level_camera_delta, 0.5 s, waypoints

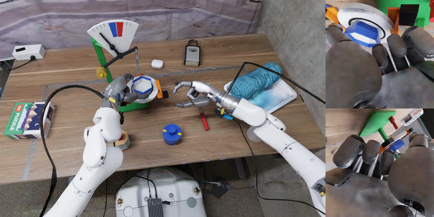R 58 636 413, -87 44 -20, 23 2 -97, 47, tips -48 -137 237, -46 -194 238, -14 -136 142, 7 -136 145, 23 -142 130. L -98 620 447, 51 76 39, -61 0 79, 92, tips -48 114 231, -50 222 232, -12 139 144, 10 141 147, 28 145 133. Camera 788, 0 86 50, 100 0 0

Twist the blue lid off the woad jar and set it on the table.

R507513433505498480501t500500500i500500500m500500500l500500500 L498489439500500500502t500500500i500499500
